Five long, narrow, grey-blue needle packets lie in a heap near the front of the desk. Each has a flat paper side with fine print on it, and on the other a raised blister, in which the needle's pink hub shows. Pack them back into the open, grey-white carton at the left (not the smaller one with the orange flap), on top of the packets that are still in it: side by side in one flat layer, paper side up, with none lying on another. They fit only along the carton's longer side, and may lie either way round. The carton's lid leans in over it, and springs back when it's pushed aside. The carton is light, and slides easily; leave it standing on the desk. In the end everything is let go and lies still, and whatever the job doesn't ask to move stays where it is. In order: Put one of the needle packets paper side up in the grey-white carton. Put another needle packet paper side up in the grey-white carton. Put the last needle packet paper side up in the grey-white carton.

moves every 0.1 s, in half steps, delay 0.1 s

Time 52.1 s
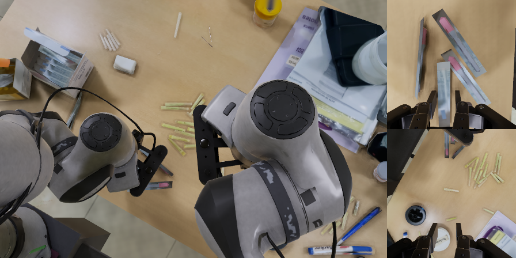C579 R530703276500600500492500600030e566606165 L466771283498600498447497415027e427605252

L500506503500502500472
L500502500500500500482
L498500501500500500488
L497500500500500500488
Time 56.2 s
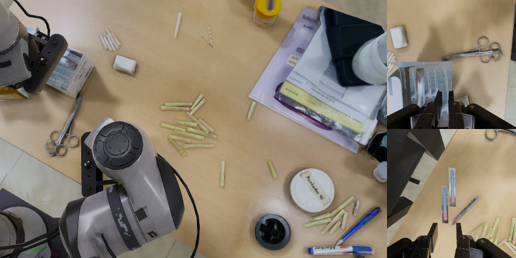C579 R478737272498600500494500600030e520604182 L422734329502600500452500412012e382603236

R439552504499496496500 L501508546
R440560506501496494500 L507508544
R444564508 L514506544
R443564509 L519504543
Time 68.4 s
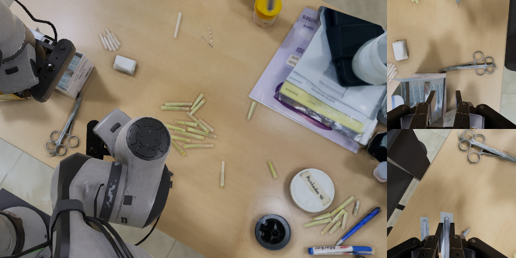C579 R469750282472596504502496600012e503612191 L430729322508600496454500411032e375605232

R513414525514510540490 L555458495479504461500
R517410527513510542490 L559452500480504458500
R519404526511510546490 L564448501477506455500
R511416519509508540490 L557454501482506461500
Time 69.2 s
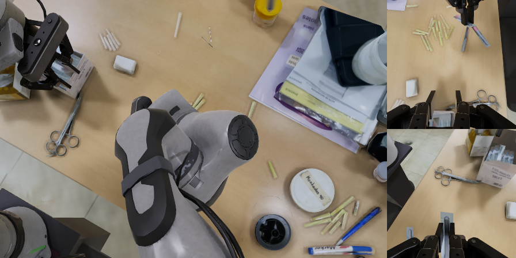C579 R475733292442580516514491599012e519607190 L443721321540589479455499411032e367608239

R528406529510510545490 L563444506481504452500
R521418522510508537490 L556448506482504458500
R525412529511510539490 L557446508483504456500
R527406535511510543490 L563442509481504452500
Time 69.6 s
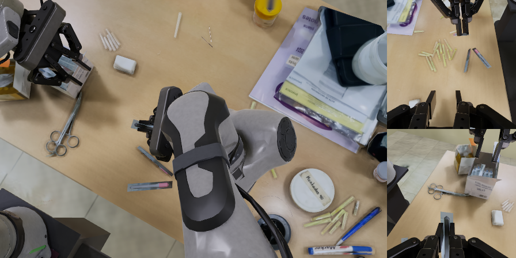C579 R480724297429567521520491597012e524606190 L450717321554579472455499411032e365610244

R521418529510510537490 L554446510484502457500
R529414533511510539490 L557444511483502456500
R531410537511512543490 L561438513482502451500
R524422530510508537490 L553444512486502456500
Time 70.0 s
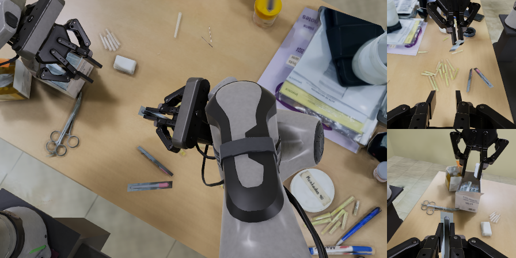C579 R484714301419552527527491596012e527605191 L457713321567566465455498411032e362612250

R532420534511510539490e501502509 L555442515485500454500
R535420539509510540490 L559438514482500451500
R527436535509508533490 L550442516485500454500
R527436537509510533490 L556440516483500453500e447560560
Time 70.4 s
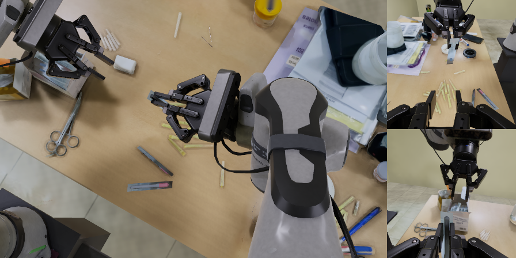C579 R489702306412533534534493594012e529606192 L465708321576551460455498411032e358616257

R526434540507510537490 L559436517483498448500
R524444534506508533490 L550440518483498453500
R534440537506508535490 L553438519481498450500
R538434539507510537490 L554436520480496448500
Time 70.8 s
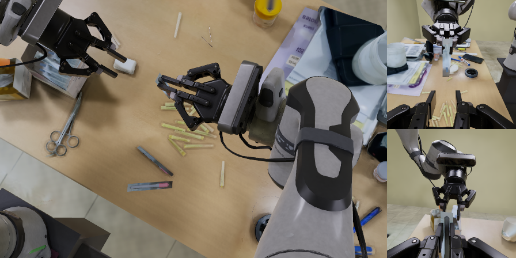C579 R492693311410516539539496592012e527607195 L472704321583534457455497411032e352623264

R532442534506508533490 L547442521483496453500
R520462520502504520490e487512524 L550444518483496453500
R507480510499500513490 L551448520485496454500
R499488506497500507490 L544454520486496460500
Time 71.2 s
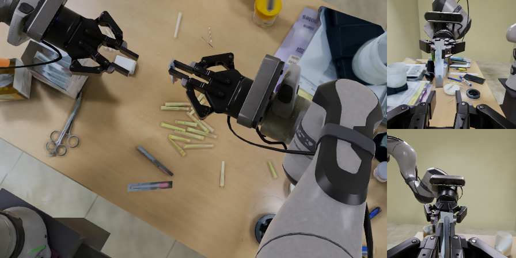C579 R497687315410503543543497590012e526609199 L479699320588515455455497411032e348631271

R495490503496500505490 L543464519492494469500
R497490502496500505490 L538472519496494478500
R497488500496500505490 L536478519498492484500
R498490501 L532484521500492490500
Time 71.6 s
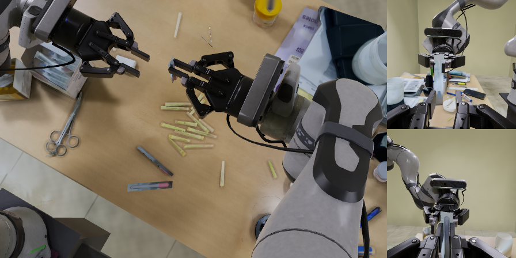C579 R497686316410501543543498590012e525610200 L484695318588504453453497412032e346638277

R500494500 L530488521501492492500
L528488519501492492500e497520517
L530488518503490490500e497520517
L530486518501490492500
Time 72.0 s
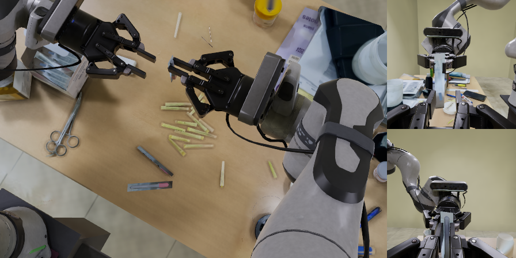C579 R497685316410501543543500590012e525610200 L487695318588503453453497412032e346638278

L524486517501492492500
L518486519501492492500
L515488521501492492500
L514488522501490492500
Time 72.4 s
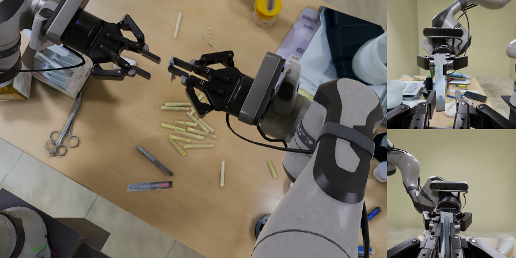C579 R497685316410501543543500590012e525610200 L489695317588503453453498412032e346639279

L514488522501490492500
L512488521501490492500
L510490517500494493500
L507494510501496494500
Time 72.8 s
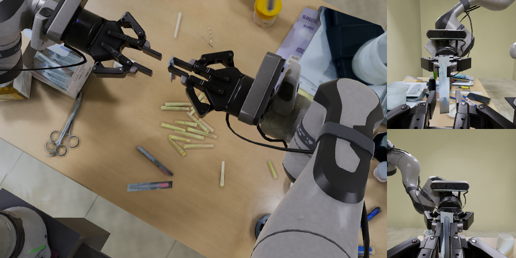C579 R497685316410501543543500590012e525610200 L490693319590501456456499410032e346640280

L503496508
L501500504
hold
hold
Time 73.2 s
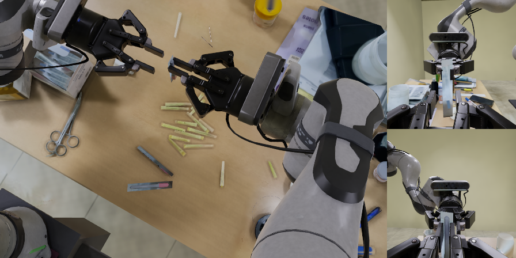C579 R497685316410501543543500590012e525610200 L490693320590499457457500410032e346641281

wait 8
L519500492500502503500
L536500482
L542500480
L540500481
L534500483
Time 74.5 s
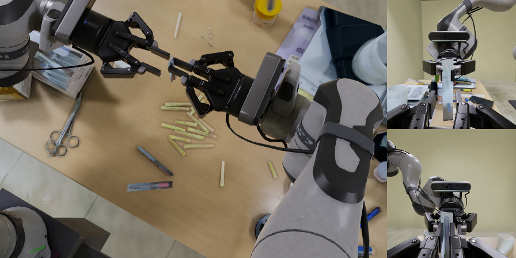C579 R497686316410501543543500590012e525610200 L495694318590500455455499410032e348641283

L528498485
L519496489
L510496490
L504496492
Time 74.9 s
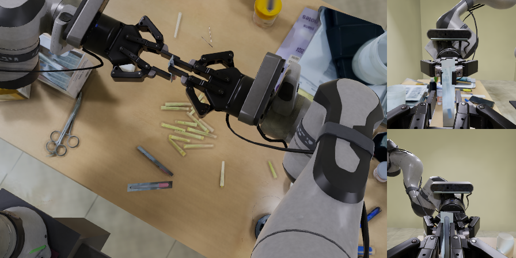C579 R497686316410501543543500590012e525610200 L498694317589500455455499411032e350641285

L501496494
L501496494
L501496494
L501494494501498502468
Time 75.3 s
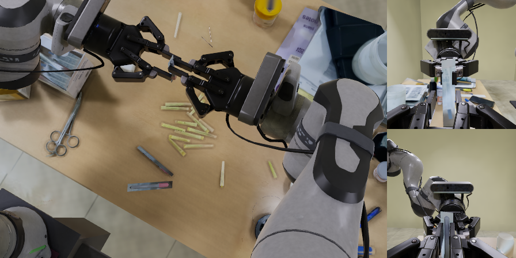C579 R497686316410501543543500590012e525610200 L499694316589500455455499411032e350641285

L499494496501498502468
L496496498500500500470
L496498501498500501481
L497500502498500501487
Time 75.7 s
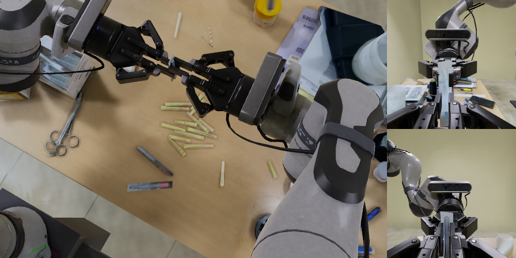C579 R497685316410500544544500590012e525610200 L499693315590501456456500410013e349641284

L498500504498500501487
L498500504498500501487
L498500504
L498500504
L498500504
L498500504
R499500498500498500518
R499500498500498500518
R499500498500498500518
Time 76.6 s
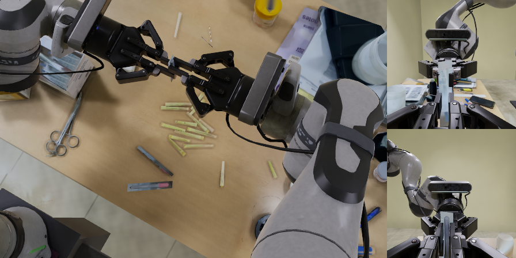C579 R497685316410500544544500590021e525610200 L498693316590501456456499410013e349641284

R500502500500498500509
L503502493
L504502492
L504502492
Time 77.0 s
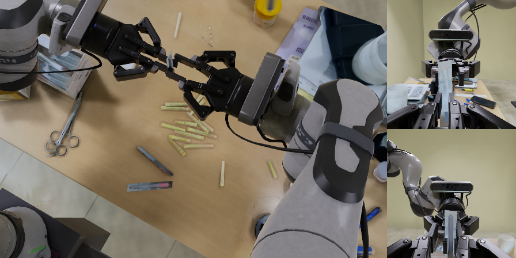C579 R497685316410500543543500590030e525610200 L498693317590501457457498410013e349641284

L504502492
L504502492
L501502494
hold
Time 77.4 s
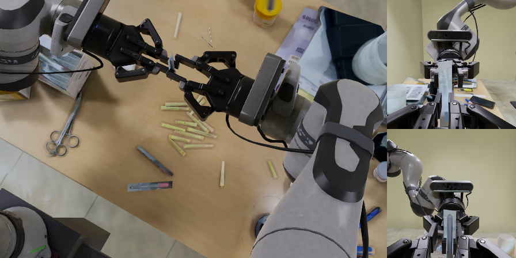C579 R497686316410500543543500590030e525610200 L499693316590501456456498410013e349641284

R523500488 L471502511
R550500474 L445504522
R552518460498498487500 L423516523509500513490e480472448
R547530449495496476500 L411526520517500530490e492440424
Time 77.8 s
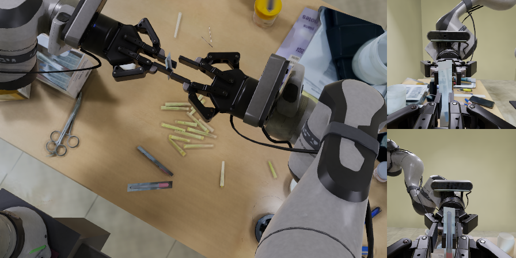C579 R500686315409501542542500591030e526610200 L496693317590501456456499410013e348640282

R518546443493492466500 L410536508521502544490
R492556441492492459500 L415542495526504553490
R474560443493492453500 L418554485528504559490
R467562440492490451500 L420564481528504563490
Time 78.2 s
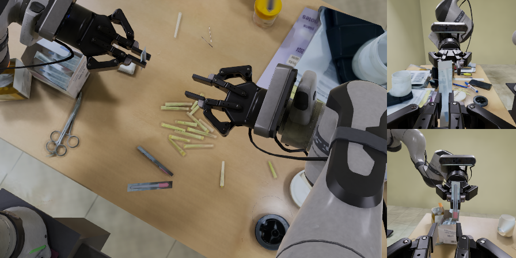C579 R505695308409520537537496593030e529608197 L484695321589518457457502410013e346634272

R469564439492490451500 L418570482527504565490
R473564438492492451500 L415572485525504563490
R476564439491492453500 L412572487525502563490
R475564437489494454500 L412568487524502561490
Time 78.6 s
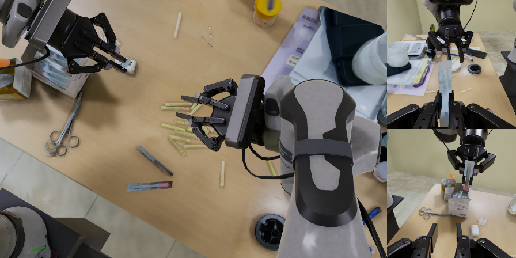C579 R500708300417549528526490596030e533604188 L472702320578550462455503411013e353620257

R473562438489494454500 L410566488523502560490
R472564441491494453500 L411564490525502559490
R472566441491492453500 L413562491524500557490
R474568443491492453500 L414560493525500556490
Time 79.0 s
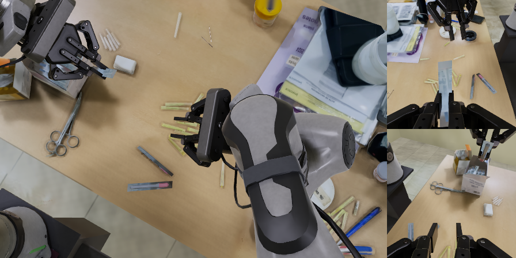C579 R497717292429567520517489598030e537603183 L461709319562571468453502412013e359613247

R475570444491494450500e511498485 L417558493527500555490
R477570447493494449500e500498490 L418556495528500553490
R474568450496494449500 L420554498527498552490
R474566450496494449500 L420554498529498551490
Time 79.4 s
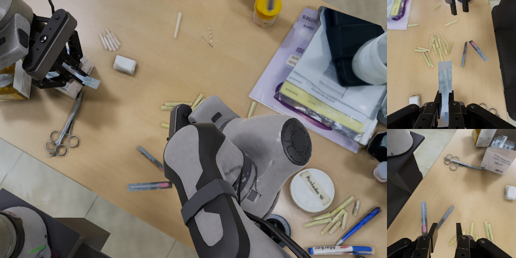C579 R494729284448585510507492599030e535603182 L449715318540589478451500413013e365610238

R479568454496494449500 L422554502529498551490
R480572458497494448500 L422552502529500551490
R480574462497494448500 L422554512527500547490
R478576466499494447500 L421554520526500543490
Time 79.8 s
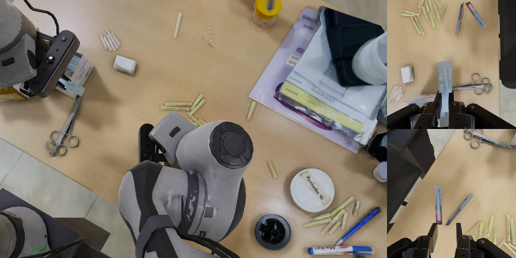C579 R490740274474597501497499600030e528603183 L436722319513599492451499413013e370607231

R479568478502496454500 L425556539518500529490
R480560490505496462500 L428556551510500517490
R483552500508498470500 L431556562504500509490
R485536510509500479500 L445546554502502506490
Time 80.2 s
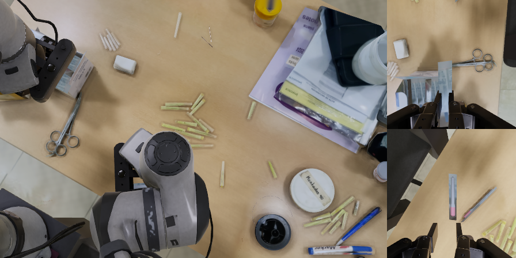C579 R489750267495600495492504600030e518606186 L426728324502600499453500412013e375605231

R484544516511502487500 L460538558501506504490
R482548520511502495500 L476530556501506504490
R482554520512504499500 L488526555501508504490
R482552520511504502500e434532518 L496524550500506503490
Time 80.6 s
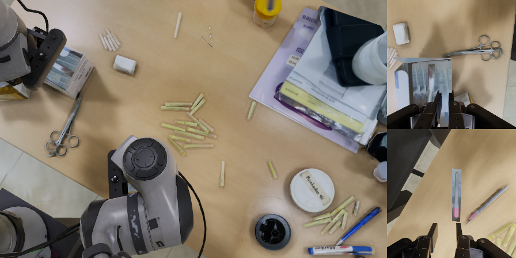C579 R489757266502600495492505600030e509609188 L421732331500600500454500411013e380603238

R485538523511502502500 L501522536498506501490
R485520528512502503500 L506520533
R483504527512502503500 L508516529
R480494527512502506500 L510514527
